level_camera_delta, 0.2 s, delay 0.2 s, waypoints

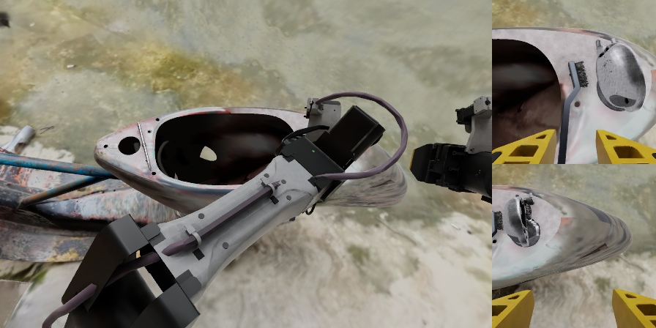R 347 401 231, 6 77 63, 100 0 -10, 53. L 159 481 305, 19 70 68, 98 -10 -16, 26. Camera 1168, 3 88 48, 100 -4 0

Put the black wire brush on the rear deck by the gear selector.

done
